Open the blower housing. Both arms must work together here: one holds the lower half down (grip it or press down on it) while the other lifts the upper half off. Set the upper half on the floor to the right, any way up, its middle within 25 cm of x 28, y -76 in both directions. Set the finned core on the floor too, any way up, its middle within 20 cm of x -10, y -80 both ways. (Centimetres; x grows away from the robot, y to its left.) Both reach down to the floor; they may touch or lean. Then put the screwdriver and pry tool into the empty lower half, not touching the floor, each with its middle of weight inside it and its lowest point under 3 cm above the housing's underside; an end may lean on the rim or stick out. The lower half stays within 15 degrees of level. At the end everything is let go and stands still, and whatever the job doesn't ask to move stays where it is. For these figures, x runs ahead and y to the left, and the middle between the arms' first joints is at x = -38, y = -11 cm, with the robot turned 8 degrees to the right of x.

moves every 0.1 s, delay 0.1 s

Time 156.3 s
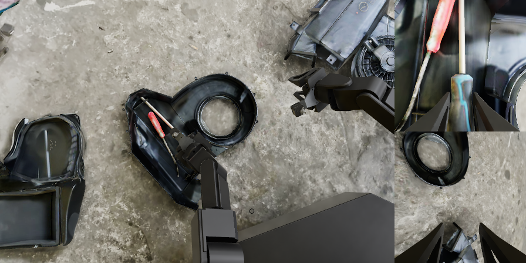C583 R561806316445578529461445574045e651754265 L486865284469586540571492570030e500784201

L494499497500502503490
L494499497500501503490
L494499497500501503490
L494499497
L494499497
L496499498
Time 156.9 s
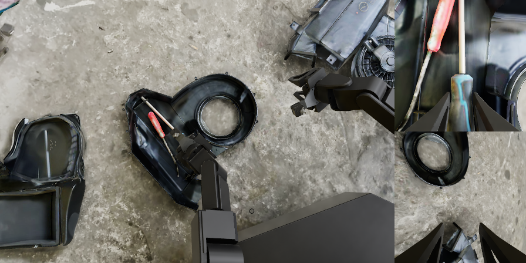C583 R561806316445578529461445574045e651754265 L485865283469586541572493569030e500784200

L498499499
hold
hold
L500499501500500500517
L500499501500500500517
L500499501500500500515
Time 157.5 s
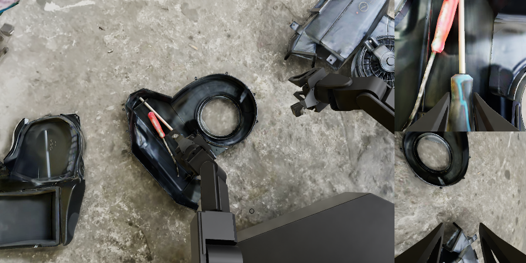C583 R561806316445578529461445574045e651754265 L485865283468586541572494569036e499784199

hold
hold
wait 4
L498483502
L497466503
L495453509504501501500
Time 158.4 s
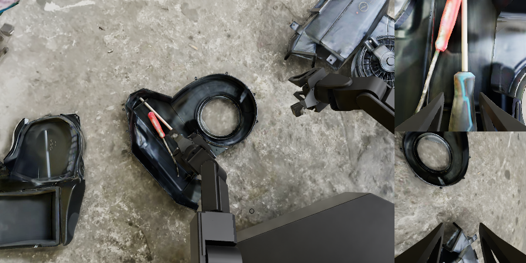C583 R561806316445578529461445574045e651754265 L484862282468587537571496570045e498784198

L496453508504501500500
L487460497503500500500
L475464488503497500500
L468474481502496501500
L471479483502496501500
